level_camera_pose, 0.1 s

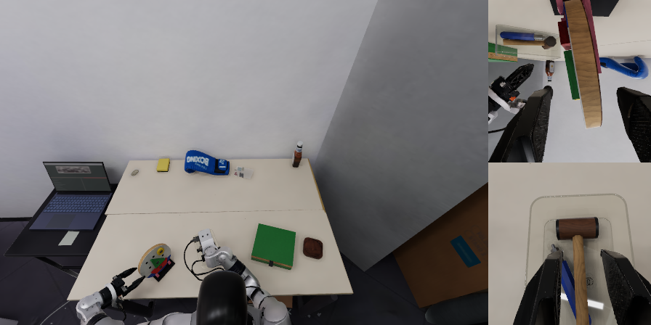R -170 940 380, -32 71 62, 91 4 42, 30. L -422 912 248, 56 44 70, -79 4 61, 49. Camera 1023, 0 73 69, 100 0 0
R458735345468571562591504542030 L394728312556544570421504561049

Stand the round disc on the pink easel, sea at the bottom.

R459734344469572562591504542030 L393727309553556564421506560050
